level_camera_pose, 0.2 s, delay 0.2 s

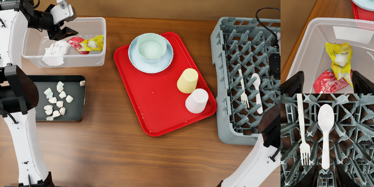R 438 659 354, 2 100 6, 100 -2 -6, 21. L -252 662 566, 61 69 39, 31 25 -92, 56. Camera 817, 0 91 41, 100 0 0
R609665338502600506600498494021 L437665391561569539531525408056

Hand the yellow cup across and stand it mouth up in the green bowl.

R604665339502600509600498495026 L437666391561569539531524408056
